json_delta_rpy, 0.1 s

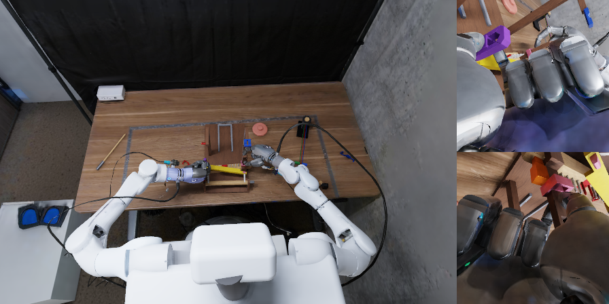R 500 -90 105, -1 50 -87, -100 -2 0, 8, tips -55 -157 232, -54 -172 233, -27 -148 136, -6 -149 133, 15 -156 127. L 488 96 119, 87 -37 -33, -39 -92 1, 13, tips -50 161 226, -50 182 227, -23 156 128, -5 159 123, 14 165 116. Camera -113 17 1304, 48 -2 -87, -4 -100 0

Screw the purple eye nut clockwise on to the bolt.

{"right": {"grip": 0.00}, "left": {"position": {"x": -0.7, "y": -0.4, "z": 0.5}, "rotation": {"roll": -0.1, "pitch": 0.0, "yaw": 0.2}, "grip": 0.00}}
